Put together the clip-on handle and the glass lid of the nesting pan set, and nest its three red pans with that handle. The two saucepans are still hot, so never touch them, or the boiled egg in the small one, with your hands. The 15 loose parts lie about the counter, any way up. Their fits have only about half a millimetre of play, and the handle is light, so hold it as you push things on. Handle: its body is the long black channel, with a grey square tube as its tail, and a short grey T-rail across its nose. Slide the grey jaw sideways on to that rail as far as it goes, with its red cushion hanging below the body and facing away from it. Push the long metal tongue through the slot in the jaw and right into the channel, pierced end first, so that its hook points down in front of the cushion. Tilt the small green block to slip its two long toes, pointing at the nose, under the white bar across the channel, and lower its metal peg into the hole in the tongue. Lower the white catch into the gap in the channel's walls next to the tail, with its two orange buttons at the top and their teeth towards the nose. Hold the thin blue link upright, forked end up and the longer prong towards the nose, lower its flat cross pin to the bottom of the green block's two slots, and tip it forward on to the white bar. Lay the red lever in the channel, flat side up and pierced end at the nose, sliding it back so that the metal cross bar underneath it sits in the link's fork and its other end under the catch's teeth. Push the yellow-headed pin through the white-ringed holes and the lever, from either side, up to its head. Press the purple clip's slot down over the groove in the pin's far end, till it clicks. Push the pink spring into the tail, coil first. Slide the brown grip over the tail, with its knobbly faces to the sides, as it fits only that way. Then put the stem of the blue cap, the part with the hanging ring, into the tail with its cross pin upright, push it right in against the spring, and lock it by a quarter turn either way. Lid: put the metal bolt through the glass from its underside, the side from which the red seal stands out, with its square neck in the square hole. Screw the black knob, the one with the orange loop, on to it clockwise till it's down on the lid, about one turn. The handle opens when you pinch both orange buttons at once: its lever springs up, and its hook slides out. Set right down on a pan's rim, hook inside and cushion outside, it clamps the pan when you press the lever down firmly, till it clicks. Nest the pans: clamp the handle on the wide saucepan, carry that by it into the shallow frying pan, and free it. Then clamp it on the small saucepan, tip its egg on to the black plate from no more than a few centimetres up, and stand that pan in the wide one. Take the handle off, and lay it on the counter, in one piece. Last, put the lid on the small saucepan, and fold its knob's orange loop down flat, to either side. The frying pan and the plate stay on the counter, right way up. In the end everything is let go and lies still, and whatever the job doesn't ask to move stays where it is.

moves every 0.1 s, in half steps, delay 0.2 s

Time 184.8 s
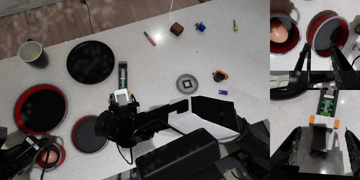C572 R489667298486559580599502516063 L431648254520590539558457570027

L458520472478472481500
L456520471480470482500
L458522472480470480500
L458520472481470478500
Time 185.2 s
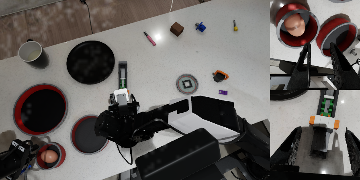C572 R489667298486559580599502516063 L424652249525592530538462585027

L458520472483470479500
L458522472483470479500
L460520473483470479500
L460520473485468480500
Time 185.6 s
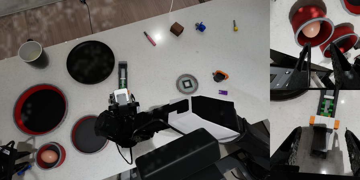C572 R489667298486559580599502516063 L416656243533591524515469594027

L460520473487468481500
L460520471487468479500
L460520473487468479500
L460520473487466479500
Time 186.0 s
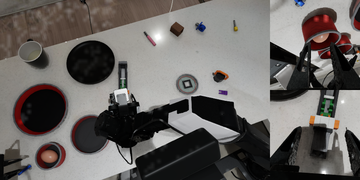C572 R489667298486559580599502516063 L409659238540588524491478597027

L461520474489466480500
L461520474489466480500
L461518474492466479500
L461518474492466479500
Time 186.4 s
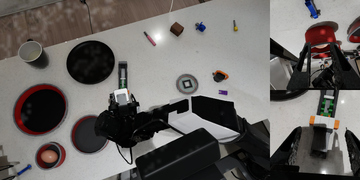C572 R489667298486559580599502516063 L402663233547584527467488594027

L464518473493468481500
L468516479494474484500
L475512482495478487500
L490514493499488493500
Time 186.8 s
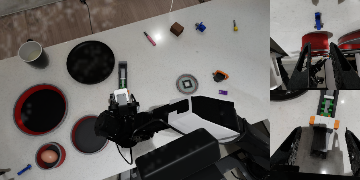C572 R489667298486559580599502516063 L396666228551579533448498585027

L504514502
L507514508
L511512509
L511510509
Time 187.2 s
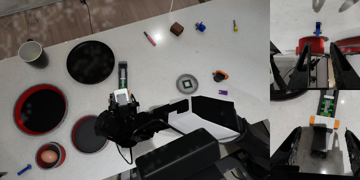C572 R489667298486559580599502516063 L395669227551578535443501582027

L512508508
L508506506
L505502504
L503500503
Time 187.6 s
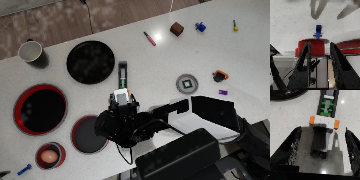C572 R489667298486559580599502516063 L396671228551578535443500582027

L503500503
L503500503
L501498503
hold
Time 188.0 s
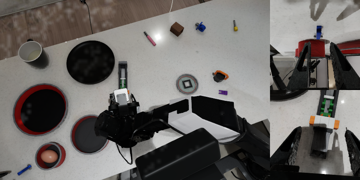C572 R489667298486559580599502516063 L396671228551578535443500582027

hold
L509514509500498500500
L519528515
L524530515
L521526512499500497500
L516522509
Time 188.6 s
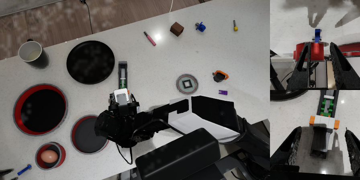C572 R489667298486559580599502516063 L399675231551578536442500581027

L514520508
L511512505
L505506502
hold
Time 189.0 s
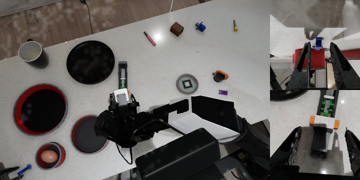C572 R489667298486559580599502516063 L401678232551578536442501581027

hold
L500502500500500500473
L500502500500500500473
L501500498500500500485
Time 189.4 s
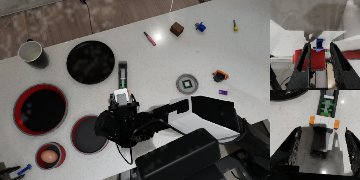C572 R489667298486559580599502516063 L401678232551578536442501581015

L501500498500500500493
L500500500500500500493
L500500500500500500493
hold
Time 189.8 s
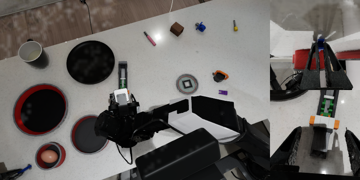C572 R489667298486559580599502516063 L402678232551578536442501581008

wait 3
L498486499
L495472498
L495462498
L494460499
L496474500
L496490500
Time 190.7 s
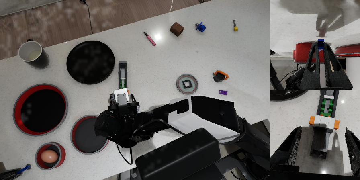C572 R489667298486559580599502516063 L402673232552577536442502581008

hold
hold
hold
R519496497492508514464 L500472509507512510493
R535494496484512526464 L504444521511526518493
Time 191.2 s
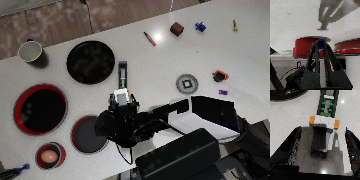C572 R489667298486559580599502516063 L402671232552578536442501581008

R543484497483512528476 L507430529514530524493
R542480504484514530494 L510430535514532522493
R538478504483514532500 L513438534513530519493
R536480503482514529500 L513444534515530520493
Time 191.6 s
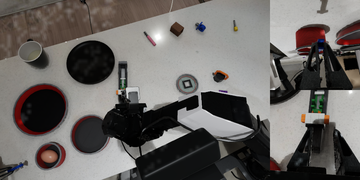C572 R495665297481564575597523505028 L402660237548581534458487590008

R531480503482514529500 L518446534517530521493
R528480506482514529500 L521448536517530521493
R527480508482516529500 L522452538517530521493
R526480510482516531500 L524456539517530521493
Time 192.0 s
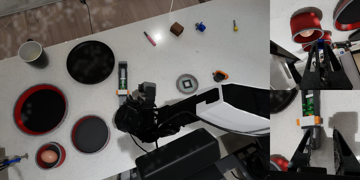C572 R500662297474568568590543492028 L405650243544583533479473594008

R522480510483514532500 L528460541519530522493
R521480512484514530500 L531460543519530522493
R518482513482514529500 L534464542520530520493
R516482514482514529500 L536468542520530518493
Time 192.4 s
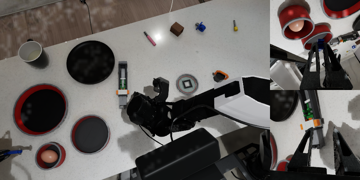C572 R504658298465570563577559476028 L410643250539585535502461592008

R515480515482514531500 L538472543522528519493
R513480515480514530500 L539474544522528519493
R512480517481514529500 L544474544522528519493
R511480518481514529500 L545478546522528519493
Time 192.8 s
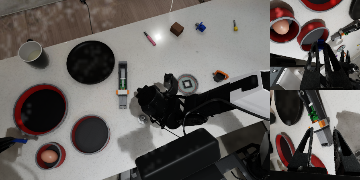C572 R506655300456570556560569461028 L416637259535584541525450583008

R510482518481514529500 L547480547525528518493
R509482519481514529500 L549482546525528518493
R507482519481512529500 L549482546525526518493
R508482521480512530500 L551482547526526516493
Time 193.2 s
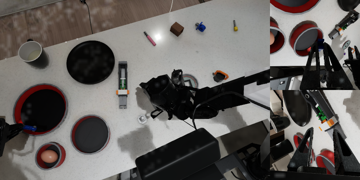C572 R506652302447568550541573445028 L424633268532582548545442568008

R505480522480512530500 L553484548527526514493
R503480523481512529500 L555486549527526514493
R497478527479512528500 L557488550528524515493
R494478528479510528500 L558490550528524515493
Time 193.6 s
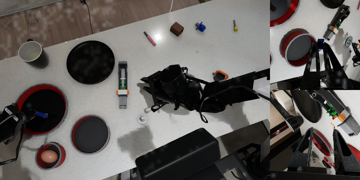C572 R506648305436563545521570432028 L433630278532576557562438548008

R491480531479510528500 L561496549527522514493
R487480534479510528500 L562500552527522512493
R491488525487506518500 L543504532517514506493
R489488526488506517500 L543506530517514506493
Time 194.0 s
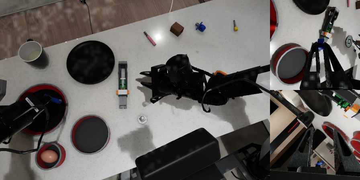C572 R504644310428557539503560420027 L443628288533567567574438525008

R481488527482506520500 L550510540522516510493
R486488527486504516500 L548508535516514507493
R483490528486504516500 L548516535515512505493
R475488531482504520500 L553514543521512507493
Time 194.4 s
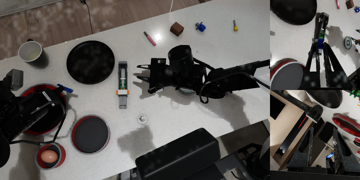C572 R501641314422551536494551414027 L451628295536560572579440511008

R478490530486504518500 L551516538519512506493
R477504522494502508500 L554522535517512506493
R472516514 L556522541522512505493
R470520508 L561522540520512505493
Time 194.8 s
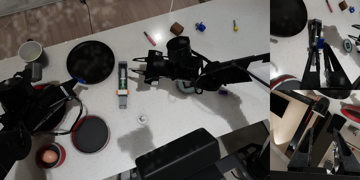C572 R497639318418546534487542410027 L459630303538550577582443496008

R482514505 L561530540518512504493
R491506500 L560528542520512505493
L559530540518510504493
L541524525510506502493
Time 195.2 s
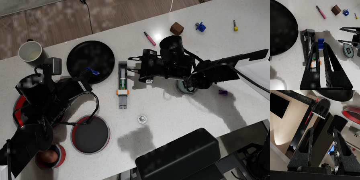C572 R494643320418547533487542410027 L469633312543539581583448481008

R498496499 L535520520508506501493
R498496499 L530512522511504500493
L530512520511504500493
L528514517508504501493
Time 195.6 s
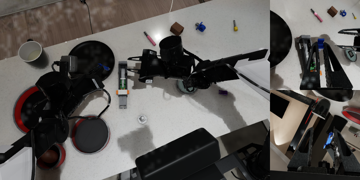C572 R494642320418546533487542410027 L476637316545534583583451474008

L522510514506502501493
L518506513506502501493
L517504512
L515504511504502500493
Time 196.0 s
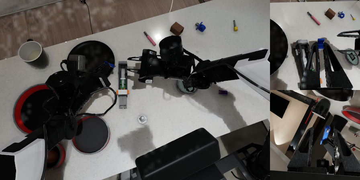C572 R494642320418546533487542410027 L480639319547530583583453471008

L516504509506502501493
L516506509506502501493
L513504506
L508502501
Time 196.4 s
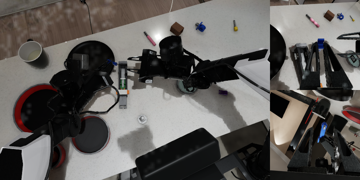C572 R494642320418546533487542410027 L482640321547528584583454469008

L504498502
L504498502
L504498500
L504498500
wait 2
